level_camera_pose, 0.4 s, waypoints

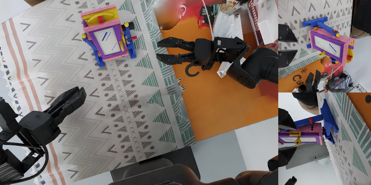R 81 666 150, -99 14 8, -12 -29 -95, 41. L -175 549 -4, 44 69 58, 88 -47 -10, 18. Camera 808, 1 100 -1, 100 -1 0
R520666288401514508488471405041 L456637249544569558588453490018

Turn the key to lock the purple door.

R515659288408536517470465411042 L456637249544569558588453489018
